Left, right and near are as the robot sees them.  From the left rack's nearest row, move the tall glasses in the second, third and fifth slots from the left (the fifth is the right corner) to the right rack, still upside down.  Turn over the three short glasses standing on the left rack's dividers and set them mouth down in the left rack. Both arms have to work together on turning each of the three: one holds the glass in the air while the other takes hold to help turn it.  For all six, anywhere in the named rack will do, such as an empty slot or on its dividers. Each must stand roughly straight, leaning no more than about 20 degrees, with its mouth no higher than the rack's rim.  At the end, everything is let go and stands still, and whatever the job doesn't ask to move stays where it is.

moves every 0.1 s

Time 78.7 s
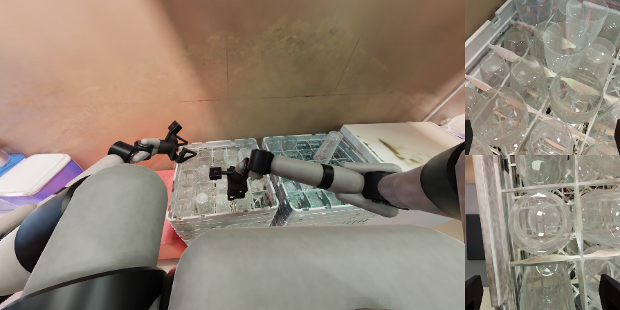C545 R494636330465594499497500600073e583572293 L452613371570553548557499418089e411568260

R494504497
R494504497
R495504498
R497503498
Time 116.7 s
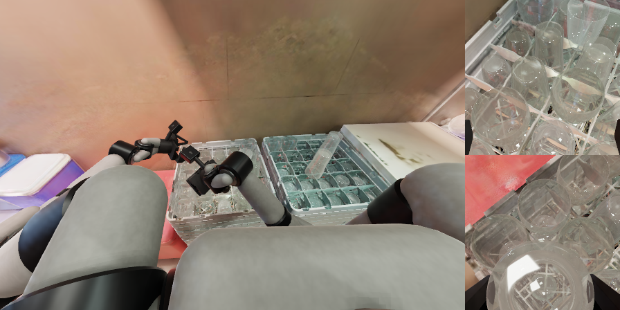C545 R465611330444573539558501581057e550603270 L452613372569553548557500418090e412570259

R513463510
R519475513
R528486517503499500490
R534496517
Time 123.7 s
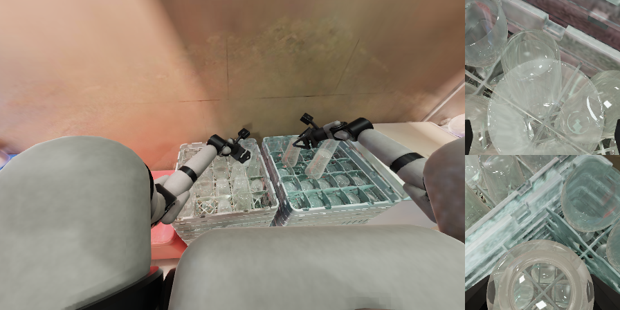C545 R575619388444572541560501580057e606565280 L513639389554571545563500423090e451584291

R500502499 L506508503
L504507501
R500502499 L504505501
R500502499 L504505501
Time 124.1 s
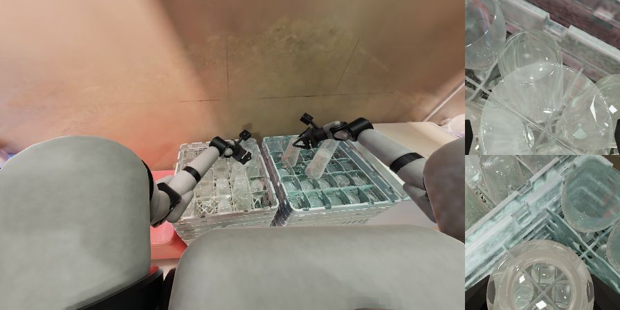C545 R575619388444572541560501580057e606565280 L515642390554571545564501423090e454584292

L503506501
L503506501
L503505501
R501500500500500500525 L503502500499501499460
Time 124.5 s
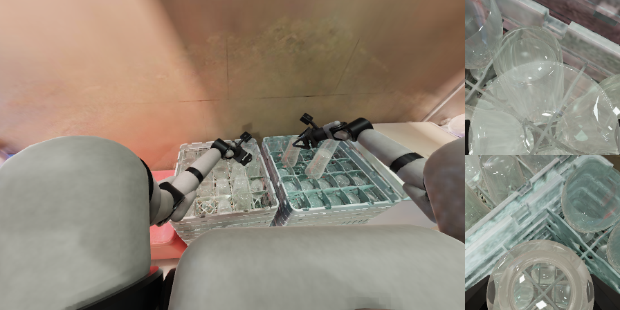C545 R575619388444572541560501580058e606565280 L516645390554572545563501423082e456585292

R500500500500500500525 L502499499499501499460
R500499499500500500522 L501498500499501499460
L500498500499501499460
R502501499 L500498500500501499460
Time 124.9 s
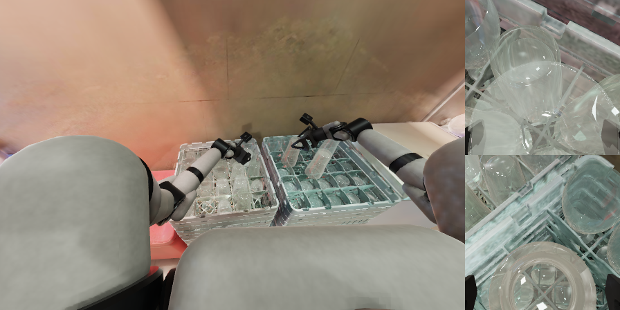C545 R574619388443571541559501580080e606565280 L516645390554572544563500422073e456584292

L501498500500500499460
hold
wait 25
R505491496 L499486500
R510483492 L498473500
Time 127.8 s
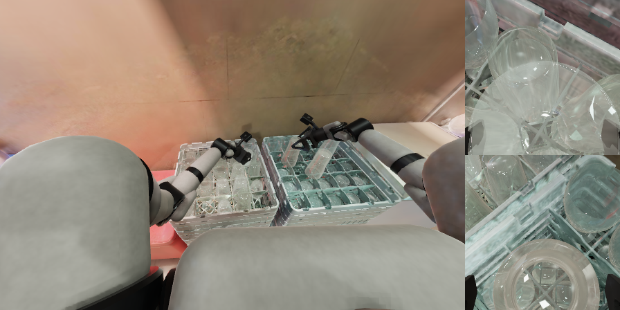C545 R575618387443571541559501581080e607564279 L516643390555572543563498423073e455584292

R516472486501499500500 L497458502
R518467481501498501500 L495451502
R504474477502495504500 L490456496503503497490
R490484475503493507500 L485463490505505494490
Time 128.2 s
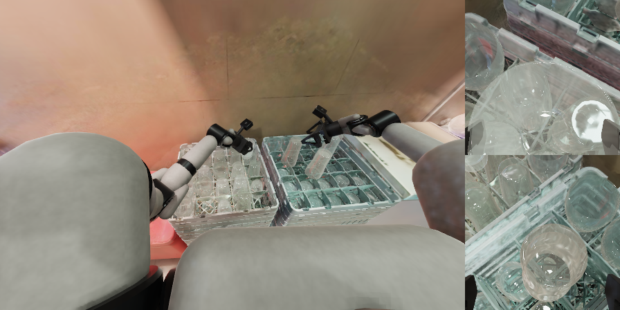C545 R579605381439567541556500583080e614558272 L516624389559568544561498421067e448582291

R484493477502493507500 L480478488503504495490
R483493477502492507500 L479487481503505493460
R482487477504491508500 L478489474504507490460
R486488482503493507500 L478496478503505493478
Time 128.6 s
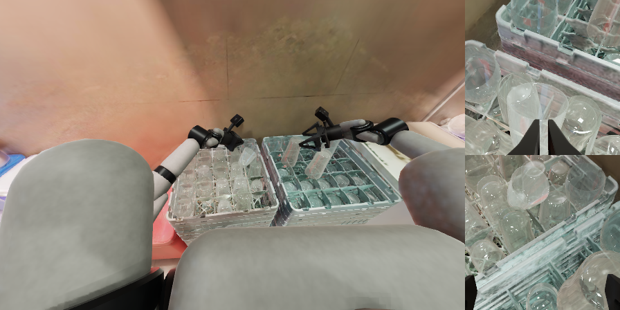C545 R571602373428559537547502588080e617556266 L510615383570557543555497416005e438582284

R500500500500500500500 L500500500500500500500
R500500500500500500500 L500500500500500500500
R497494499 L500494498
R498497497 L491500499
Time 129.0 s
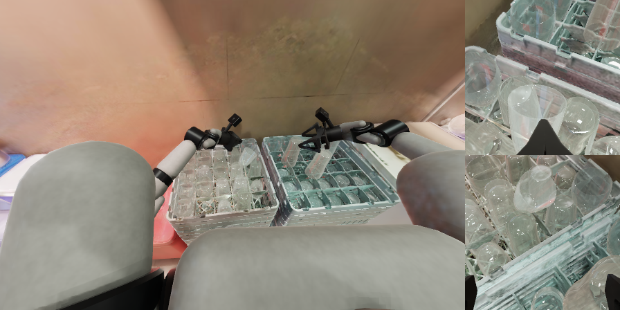C545 R570602371426557536545502589080e617556265 L509613382572554544554497416000e436583282

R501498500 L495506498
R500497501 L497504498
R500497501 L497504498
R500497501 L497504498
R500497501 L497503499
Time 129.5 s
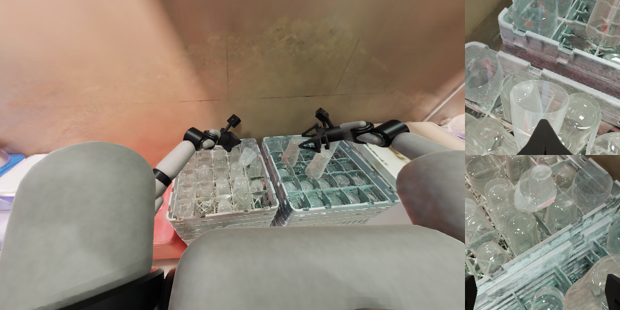C545 R570602371426557536545502589080e618556265 L508614382571555544554497416000e436583282

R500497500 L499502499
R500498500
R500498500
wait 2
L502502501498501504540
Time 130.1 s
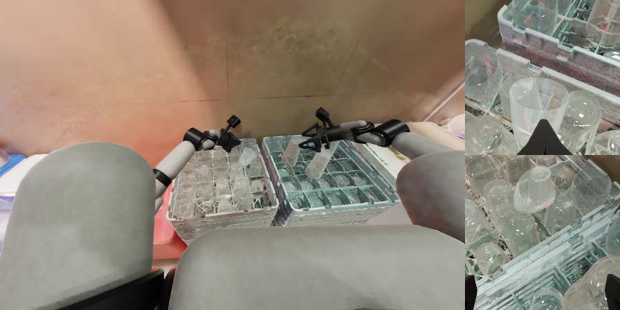C545 R570602371426557536545502589080e618556265 L507616382571556543554497416005e436582283

L504505503496502508540
L507504506495503512540
L512499511496504514540
L514500511495505515540
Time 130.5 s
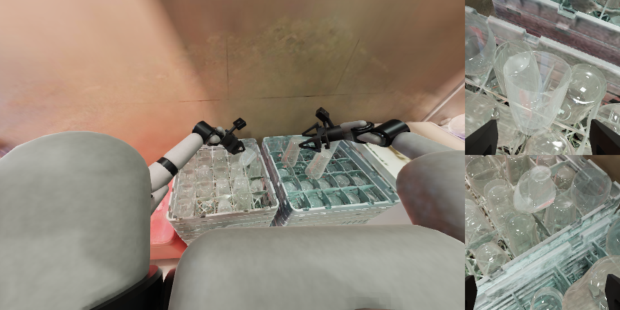C545 R570602371426557536545502589080e618556265 L509622383560572534551498414066e440576290

L514501510495505515533
L513500510495505515516
L514500510494505515506
L515500510494505515500
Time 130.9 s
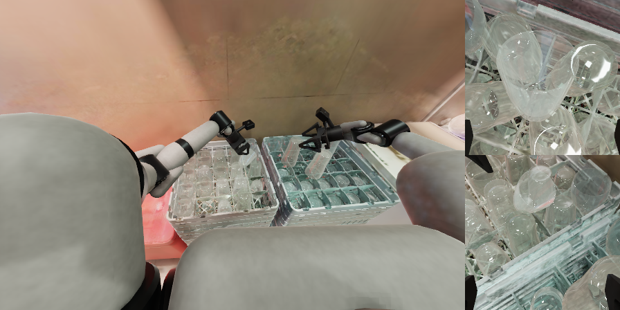C545 R570602371426557536545502589080e618556265 L511627385544587522546499411089e450566301

L516498509496505513500
L514495507498503508500
L511496505498503506500
L508500504497503507500
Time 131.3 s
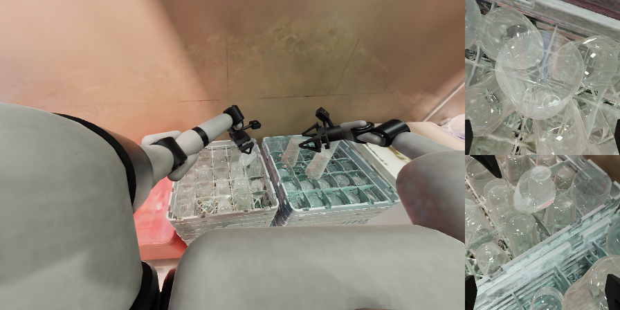C545 R570601371426557536545502589080e618556265 L513628387532594515543499410090e461559306

L510500504497503508500
L514497505498503506500
L514496505498504506500
L512498504498503507500
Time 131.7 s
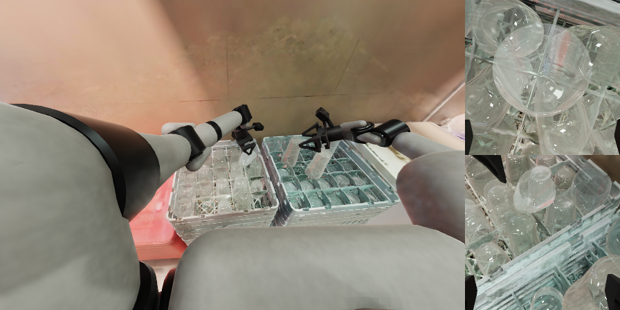C545 R570601371426557536545502589080e618556265 L514631389522597509541499409090e471554309

L511496503499502504500
L513493501
L507493502
L503495502
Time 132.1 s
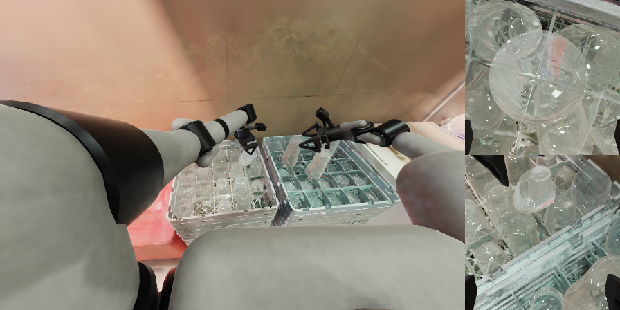C545 R570601371426557536545502589080e618556265 L517631389520598508539499408090e476552310

L503495502
L503495502
L504496501
L503497500
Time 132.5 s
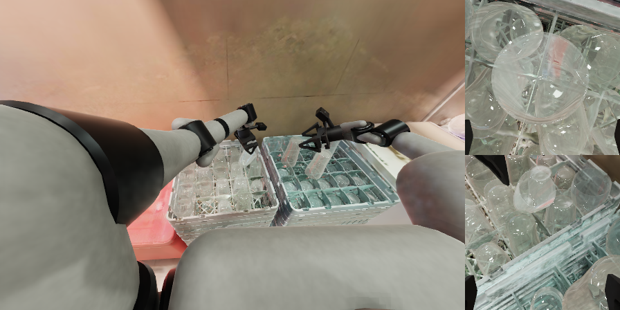C545 R570601371426557536545502589080e618556265 L517630389520598508539499408090e477552310

L502498500
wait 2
L505509503
L509519505501501499500
L512515501
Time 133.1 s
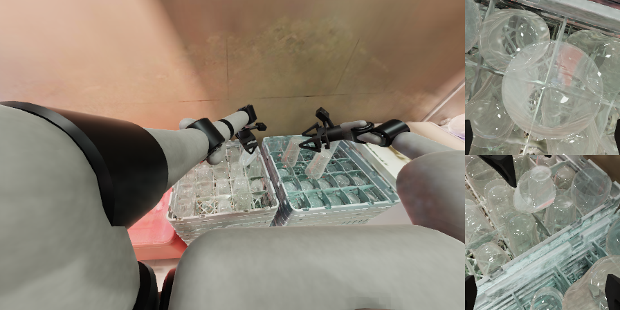C545 R570601371426557536545502589080e618556265 L518633391521597509538500408090e482552310

L511516497
L506515501
L506516500
L509517495
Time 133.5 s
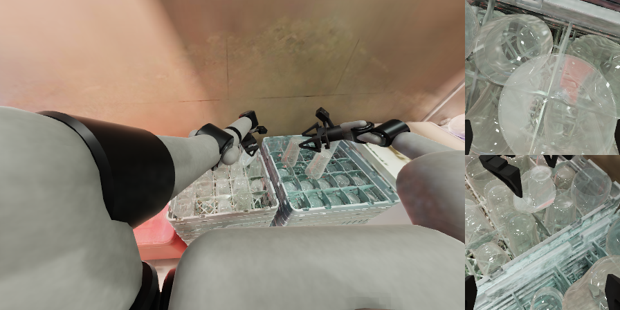C545 R570601371426557536545502589080e618556265 L519639393520598510539502408090e487556309

L507514495
L506509497
L504507498
L502506499e500505498
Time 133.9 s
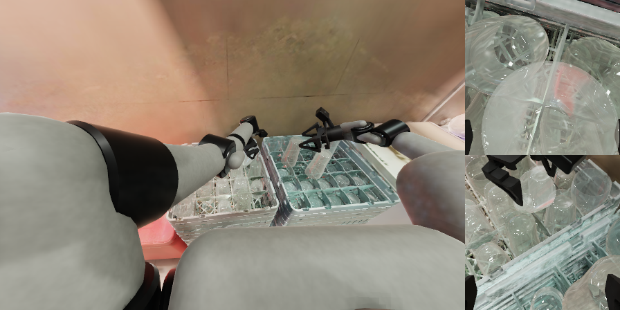C545 R570601371426557536545502589080e618556265 L520642392520598509538501408090e489560308

L502508498
L502506498
L504503498500500498460e498502499
L503500499500500499460
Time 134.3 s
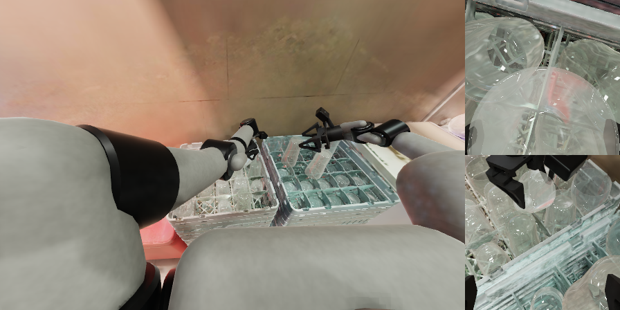C545 R570601371426557536545502589080e618556265 L521645391522597508538499408075e490562308

L500500500501500500460
L497501500501500500460
L497499502501499500460
L496500501500499501460
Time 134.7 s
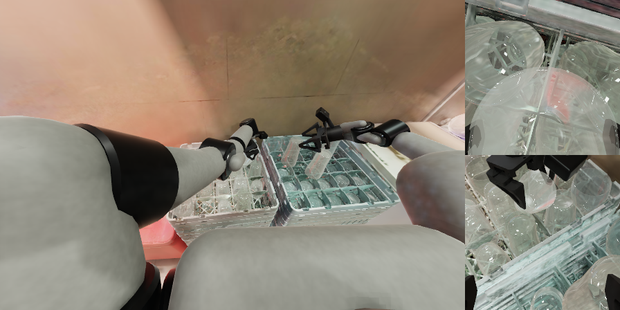C545 R570601371426557536545502589080e618556265 L520645392521597510538501408074e489562308

hold
L506499498
L505499498
L502499499
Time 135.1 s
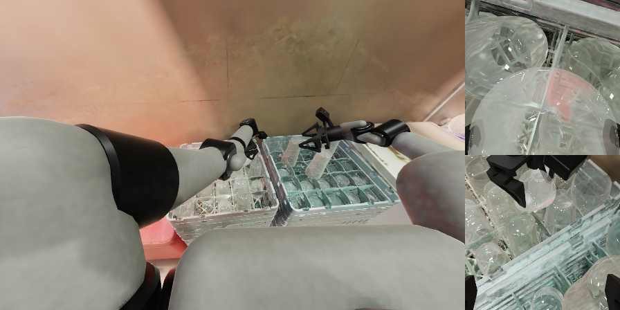C545 R570601371426557536545502589080e618556265 L520645392521597510538501408074e489562308

hold
hold
hold
hold
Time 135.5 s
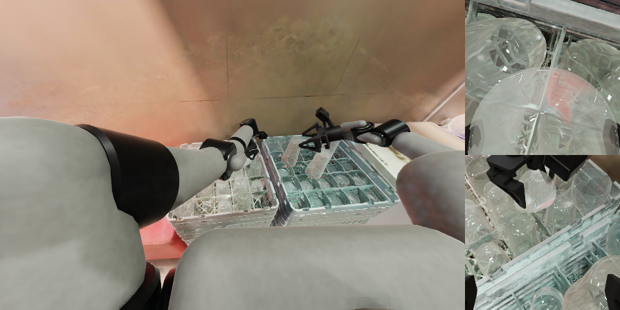C545 R570601371426557536545502589080e618556265 L521645391521597509538501407074e489562308

hold
hold
L501488501
L504476502
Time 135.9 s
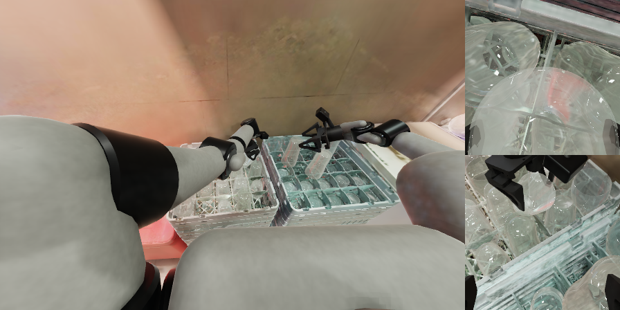C545 R570601371426557536545502589080e618556265 L523643390523597507537498407074e489560308

L502464507502499499490
L500458512504499498490
L495470512504499500490e491483503
L496471511505499497490e479490502
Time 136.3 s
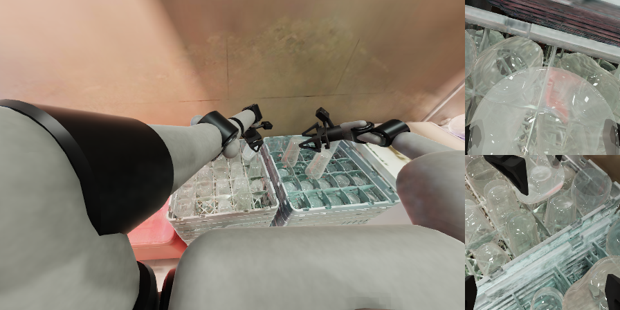C545 R570601371426557536545502589080e618556265 L527630392527596509537499407074e487548310

L499471504503498491490
L489473508504497494490
L479468507507498492490
L478471492507500486490
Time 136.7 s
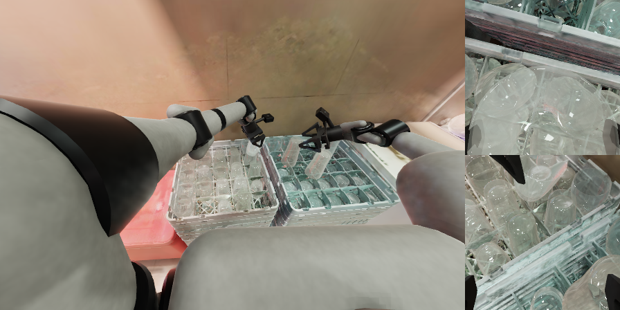C545 R570601371426557536545502589080e618556265 L529621391539591513536498407074e475546310

L464480484506500484490
L453486487506498486490
L463495491503498492490
L472494488503499491490
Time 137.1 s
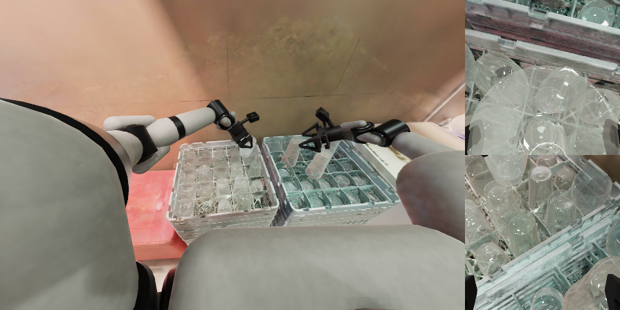C545 R570601371426557536545502589080e618556265 L517615383558580517534496406074e445549303

L479485482506501485490
L479487487504500489490
L468492490504498491490
L472487484505500486490
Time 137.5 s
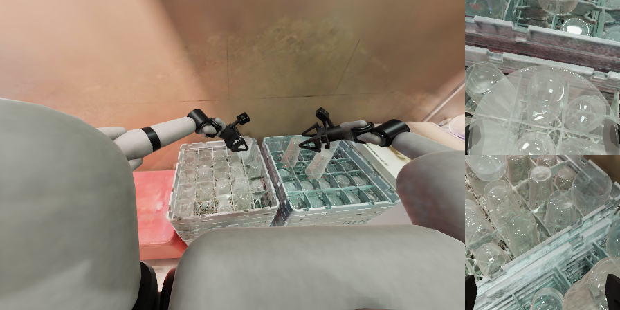C545 R570601371426557536545502589080e618556265 L511610375572566520529497404074e431550294

L478487488504500489490
R496496495501497503500 L472491488503499490490
R492493490502495505500 L475484482504500486490
R494495491502496504500 L480487486503500489490
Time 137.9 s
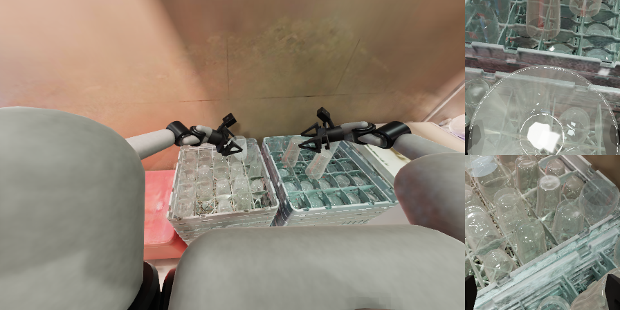C545 R568600369422553534541502591080e618555264 L504606368583552522527497404074e421550284

R492493486502494506500 L475492487503500490490
R487489480504490510500 L477484481505502485490
R490493484503493507500 L481488486503500489490
R490495483502493507500 L479492487502499489490
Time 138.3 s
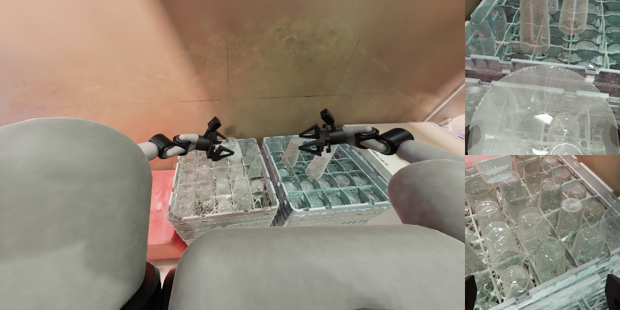C545 R564597363415543528532502595081e619555261 L497603362590538522525498403074e416550277

R485489479504490511500 L483485482504501484490
R480489477504489513500 L483484481504502482490
R478495478503490514500 L483490482503501482490
R474497481502490515500 L490490484503501481490
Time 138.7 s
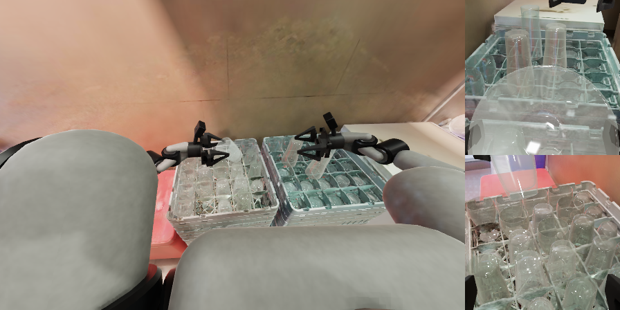C545 R558593355405528517518501598081e619558259 L493597354597513520520499402074e413553271

R471497484502491516500 L494491485503501482490
R467500487502493517500 L497492488503500482490
R468502491502494517500 L500492489503500481490e504528491
R467505491501493517500 L504491490502501480490e507531492
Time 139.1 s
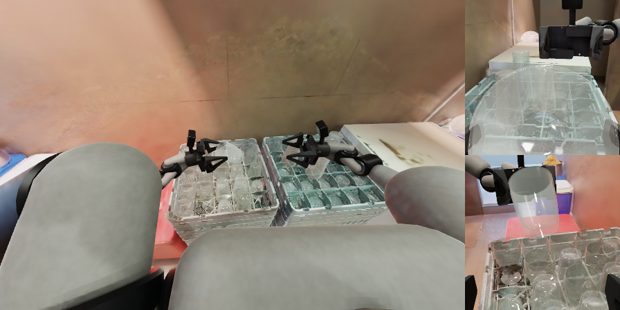C545 R543594348400501505505503600081e613573259 L492594348597484518518499402074e414563267

R466503492501493517500 L505492488502501480490
R466500493502494517500 L506493487502502480490
R469500493502494516500 L503492490502501482490
R479501496501496510500 L500494496502500488490
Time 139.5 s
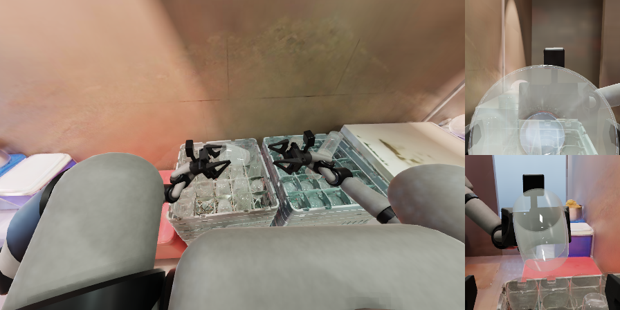C545 R531595344402479497496503600081e603586260 L495592341591460513513498401074e418574264

R483500497501497508500 L500494497502500490490
R484499497502497507500 L499492499502499490490
R484501497501497507500 L501494497501499491490
R486501496501497506500 L500496497501499492490
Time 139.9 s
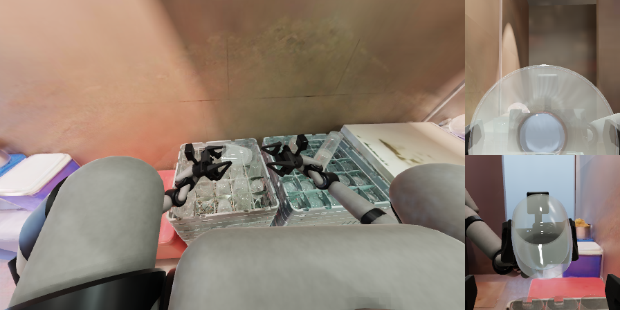C545 R526596343405470493492502600081e598590261 L496590340586450511513499401074e420578264

R490500498501498505500 L499496499501500494490
R491500498500498504500 L499495501500499495490
R491501498500498503500 L499495501500499495490
R491500498501498503500 L498496500501499495490
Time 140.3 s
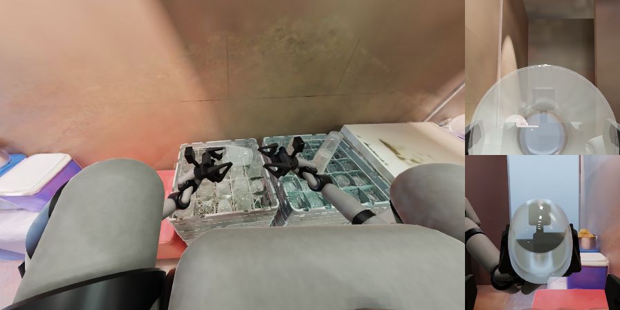C545 R523596342407464491489501599081e595593262 L496590338582444510512499401074e422581263

R491500498501499504500 L499495500501500495490
R493500498501499503500 L499496501500499495490
R495500498e500497504 L498497502500499497490
R498500499e502495504 L497497503
